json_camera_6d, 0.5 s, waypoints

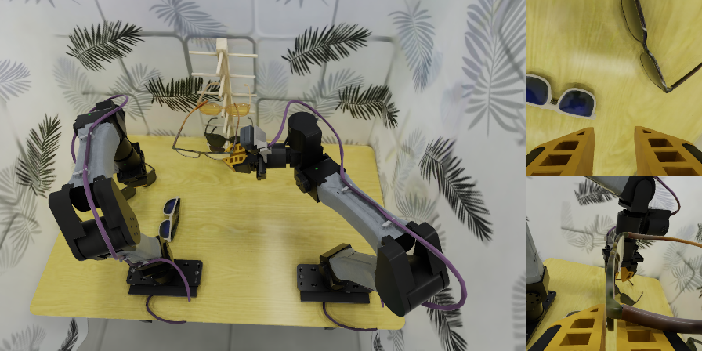R -81 -40 687, -100 3 7, -1 -95 32, 4. L -343 2 848, -2 45 89, -30 -85 43, 25. Camera 871, 0 -52 -86
{"right": {"position": [-0.081, -0.040, 0.687], "rotation": [-0.075, -0.319, -0.945, -0.010, -0.947, 0.321], "gripper": 0.004}, "left": {"position": [-0.343, 0.002, 0.848], "rotation": [-0.953, 0.263, -0.153, -0.303, -0.853, 0.425], "gripper": 0.025}}

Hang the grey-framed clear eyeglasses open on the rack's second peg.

{"right": {"position": [-0.081, -0.041, 0.683], "rotation": [-0.061, -0.366, -0.929, -0.047, -0.928, 0.369], "gripper": 0.000}, "left": {"position": [-0.421, 0.006, 0.900], "rotation": [-0.787, 0.526, -0.323, -0.610, -0.581, 0.539], "gripper": 0.031}}
